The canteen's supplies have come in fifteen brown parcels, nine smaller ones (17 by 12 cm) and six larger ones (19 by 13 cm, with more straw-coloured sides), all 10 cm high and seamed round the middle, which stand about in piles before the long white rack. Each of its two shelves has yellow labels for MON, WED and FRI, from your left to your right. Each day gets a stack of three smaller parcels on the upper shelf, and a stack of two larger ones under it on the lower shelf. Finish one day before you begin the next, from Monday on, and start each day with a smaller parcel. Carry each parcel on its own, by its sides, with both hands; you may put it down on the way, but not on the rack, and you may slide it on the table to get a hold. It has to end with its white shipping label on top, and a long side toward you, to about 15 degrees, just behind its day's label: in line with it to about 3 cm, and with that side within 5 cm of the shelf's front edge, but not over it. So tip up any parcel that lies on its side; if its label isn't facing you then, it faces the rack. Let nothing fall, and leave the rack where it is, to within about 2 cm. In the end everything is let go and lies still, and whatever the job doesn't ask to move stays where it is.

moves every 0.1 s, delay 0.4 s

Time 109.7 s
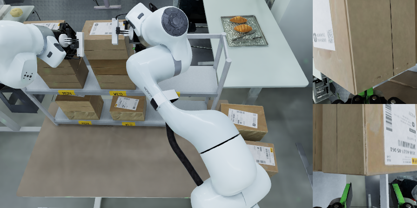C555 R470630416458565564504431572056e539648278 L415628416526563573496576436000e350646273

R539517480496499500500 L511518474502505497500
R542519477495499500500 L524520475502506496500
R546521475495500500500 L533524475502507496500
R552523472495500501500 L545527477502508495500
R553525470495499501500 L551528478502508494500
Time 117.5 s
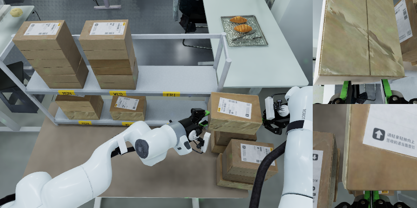C555 R590691355457586528509474596000e551645238 L541692364575536555495586450042e398668272

R427519503512501495499e489522454 L450515494501496502500
R427526506514502496499e494524456 L450520495501496502500
R426528507515502497499 L451522497501497502500
R427530507516501498499 L453524497501497501500
R429530507516501498499 L455523497501496502500
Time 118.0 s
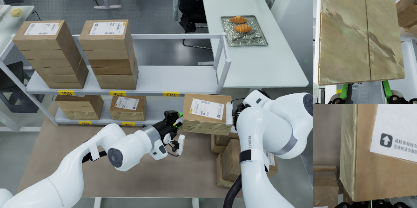C555 R562692355471588538507462592000e540651218 L512693363567540563495587450042e384655257

R433527507515501499499 L460520496501496502500
R436524507515500499499 L462518496501496502500
R440521506514499500499 L467516497501496501500
R441520507514499501499 L468515499501496502500
R443519511513499500499 L470513502500496502500
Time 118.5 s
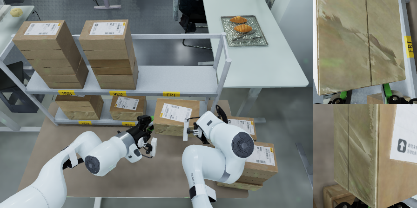C555 R532706360482576562506438578000e536661203 L481708368556543570496587450042e377651248

R444517513512499500499 L472512504500497501500
R443515517511498501499 L471511510501497501500
R443514521511498501499 L471510513501497502500
R448511524509498501499 L475507517501497501500
R453508525508498500499 L481505518500499501500
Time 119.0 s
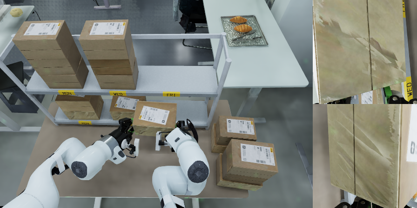C555 R508717367486559580504420560000e535657210 L457718373544546577496587450042e376652242

R458505524506498500499 L487504520500500500500e496495524
R460505524505498501499 L489503521500501500500
R464503525503497501499 L493501522501501499500
R464502526502497501499e473510523 L493501522501501499500
R464502529502497501499e469514521 L493502526500501499500
